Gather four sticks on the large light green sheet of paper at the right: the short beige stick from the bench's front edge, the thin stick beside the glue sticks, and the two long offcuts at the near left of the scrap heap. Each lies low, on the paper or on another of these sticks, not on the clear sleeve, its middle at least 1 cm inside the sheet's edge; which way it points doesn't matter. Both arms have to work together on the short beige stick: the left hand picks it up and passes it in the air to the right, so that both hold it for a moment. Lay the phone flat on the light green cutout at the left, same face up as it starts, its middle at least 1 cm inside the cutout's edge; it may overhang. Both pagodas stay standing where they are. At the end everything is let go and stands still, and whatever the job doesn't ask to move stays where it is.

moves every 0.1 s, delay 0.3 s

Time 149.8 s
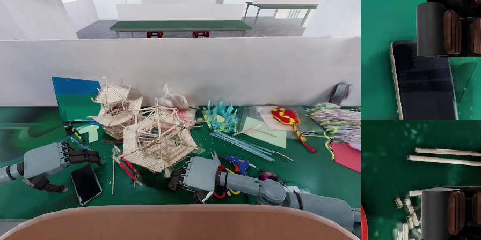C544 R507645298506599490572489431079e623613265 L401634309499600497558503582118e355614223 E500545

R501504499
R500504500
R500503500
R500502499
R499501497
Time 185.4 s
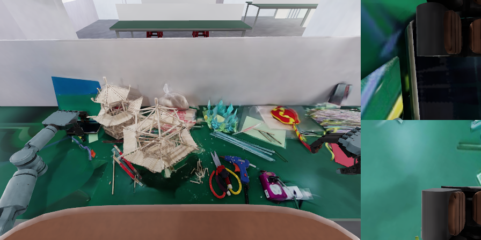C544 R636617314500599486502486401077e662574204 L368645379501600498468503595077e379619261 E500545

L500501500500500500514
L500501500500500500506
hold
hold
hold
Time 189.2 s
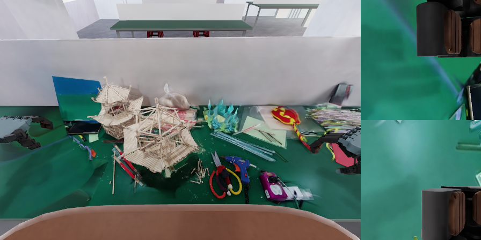C544 R636617314500599486502486401077e662574204 L349624345501600497467503594091e355614229 E500545

hold
hold
hold
hold
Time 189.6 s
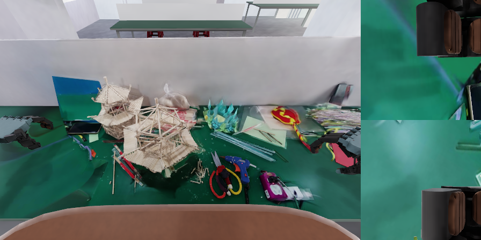C544 R636617314500599486502486401077e662574204 L349624345501600497467503594091e355614229 E500545

hold
hold
hold
hold
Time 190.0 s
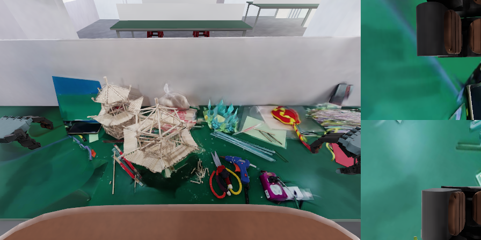C544 R636617314500599486502486401077e662574204 L349624345501600497467503594091e355614229 E500545

hold
hold
hold
hold
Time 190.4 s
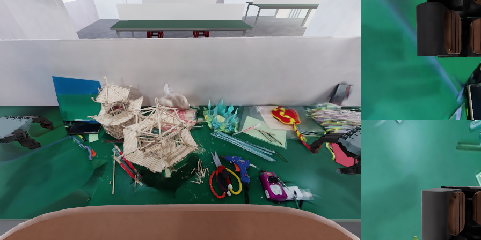C544 R636617314500599486502486401077e662574204 L349624345501600497467503594091e355614229 E500545

done
